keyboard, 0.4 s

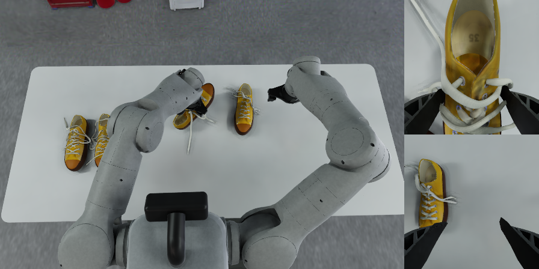R 325 977 492, 1 99 17, 100 0 -7, 82. L -20 1087 507, 6 99 13, -76 -4 65, 77. Camera 1157, 2 94 34, 100 -2 0

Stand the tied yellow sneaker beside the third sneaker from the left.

L> d14 r9 w4 i2 l1 x41
